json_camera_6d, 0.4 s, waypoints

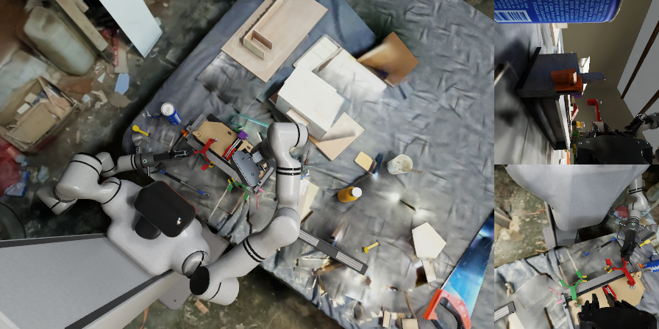R -13 6 1051, -35 23 91, -53 -85 1, 24. L -207 -42 1217, 99 -15 -2, -4 -11 -99, 14. Camera 1321, 0 -17 -98
{"right": {"position": [-0.013, 0.006, 1.051], "rotation": [-0.769, 0.482, -0.419, -0.535, -0.845, 0.009], "gripper": 0.024}, "left": {"position": [-0.207, -0.042, 1.217], "rotation": [-0.150, -0.982, 0.113, -0.036, -0.109, -0.993], "gripper": 0.014}}

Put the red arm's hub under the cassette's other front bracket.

{"right": {"position": [-0.014, 0.006, 1.051], "rotation": [-0.769, 0.483, -0.419, -0.535, -0.845, 0.009], "gripper": 0.024}, "left": {"position": [-0.227, -0.049, 1.237], "rotation": [-0.210, -0.966, 0.150, -0.009, -0.152, -0.988], "gripper": 0.000}}
